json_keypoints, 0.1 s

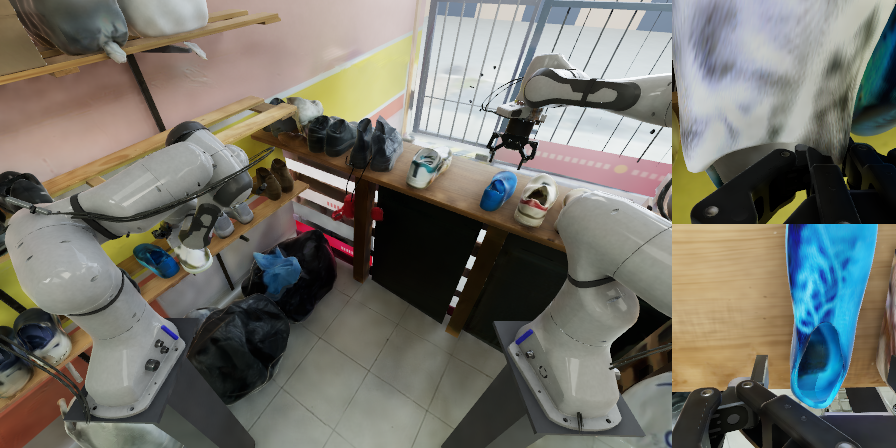R 617 -562 128, -16 11 -98, -59 -81 1, 88. L 517 711 -111, 28 54 -79, -79 60 13, 13. Camera -331 -22 720, 74 5 -67, 3 -100 -4
{"right": {"points": [636.5, -574.7, 245.4, 649.1, -517.8, 127.3, 585.6, -605.6, 127.9]}, "left": {"points": [484.0, 645.8, -16.1, 504.4, 720.9, -108.9, 530.2, 701.3, -113.3]}}

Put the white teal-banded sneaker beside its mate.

{"right": {"points": [636.5, -574.7, 245.4, 649.0, -517.7, 127.3, 585.4, -605.9, 128.0]}, "left": {"points": [465.3, 618.8, -4.6, 499.0, 702.1, -84.9, 515.1, 690.1, -88.0]}}
